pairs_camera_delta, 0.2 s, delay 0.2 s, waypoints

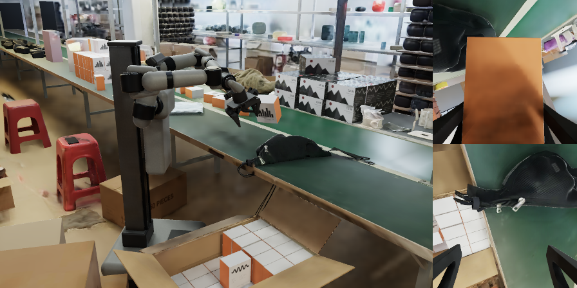R 124 -98 1511, 33 80 50, 83 -50 24, 83. L 203 -169 1741, 86 52 -4, 42 -64 64, 62. Camera 1092, 0 -94 -34

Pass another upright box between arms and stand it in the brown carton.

R: position x=+14 y=-40 z=+30 rotation rx=-0.2 ry=-6.7 rz=-4.0 grip=+2 | L: position x=-20 y=-1 z=-36 rotation rx=+2.2 ry=+6.4 rz=+1.1 grip=-40
